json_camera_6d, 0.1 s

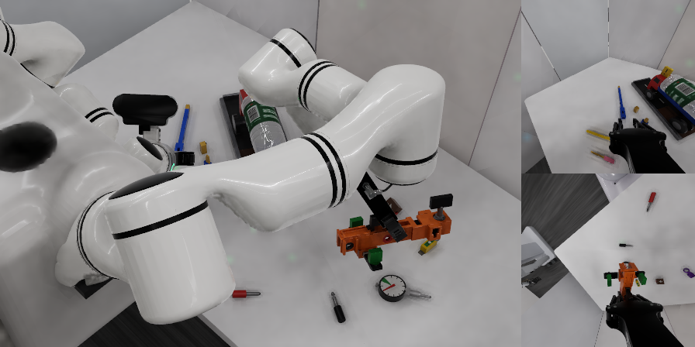R 193 79 1033, 52 63 58, -25 -54 81, 19. L -158 -31 1307, 5 -6 100, 100 5 -5, 26. Camera 1012, 0 -66 -75
{"right": {"position": [0.193, 0.079, 1.033], "rotation": [-0.817, 0.562, 0.124, -0.246, -0.536, 0.808], "gripper": 0.019}, "left": {"position": [-0.158, -0.031, 1.307], "rotation": [0.048, -0.997, -0.067, 0.998, 0.051, -0.046], "gripper": 0.026}}

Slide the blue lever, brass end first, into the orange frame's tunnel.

{"right": {"position": [0.193, 0.079, 1.032], "rotation": [-0.817, 0.563, 0.124, -0.245, -0.535, 0.808], "gripper": 0.000}, "left": {"position": [-0.158, -0.033, 1.311], "rotation": [0.048, -0.996, -0.069, 0.998, 0.051, -0.043], "gripper": 0.027}}
